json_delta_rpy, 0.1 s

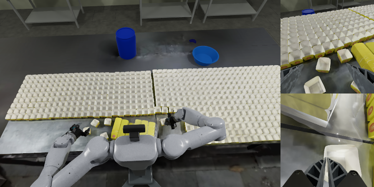R 299 -248 40, 3 51 -86, 98 13 12, 1. L 255 412 185, 76 -28 -58, -37 -93 -3, 83. Camera -189 -34 1304, 55 0 -84, -4 -100 -2

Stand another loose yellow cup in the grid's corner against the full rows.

{"right": {"position": {"x": 1.7, "y": 0.4, "z": 3.4}, "rotation": {"roll": 0.1, "pitch": -0.3, "yaw": 0.0}, "grip": 0.00}}
